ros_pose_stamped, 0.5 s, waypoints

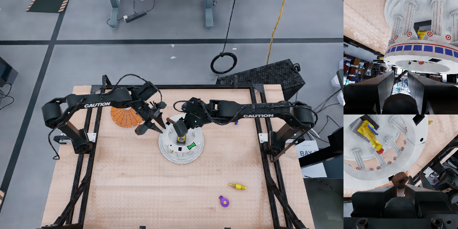R 62 -2 196, 7 70 -71, -66 57 49, 13. L 49 68 171, -51 -64 -57, 84 -52 -16, 22. Camera -265 1 1040, 41 3 -91, 1 -100 -2
right_pose: {position: {x: 0.0618, y: -0.0023, z: 0.1963}, orientation: {x: -0.312, y: 0.871, z: 0.342, w: 0.164}}
right_gripper: {position: 0.0127}
left_pose: {position: {x: 0.0494, y: 0.0682, z: 0.1711}, orientation: {x: 0.757, y: 0.463, z: -0.433, w: 0.158}}
left_gripper: {position: 0.0216}

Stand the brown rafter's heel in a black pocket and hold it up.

right_pose: {position: {x: 0.0620, y: -0.0026, z: 0.1960}, orientation: {x: -0.311, y: 0.872, z: 0.341, w: 0.164}}
right_gripper: {position: 0.0000}
left_pose: {position: {x: 0.1108, y: 0.0714, z: 0.1710}, orientation: {x: 0.736, y: 0.371, z: -0.503, w: 0.260}}
left_gripper: {position: 0.0219}
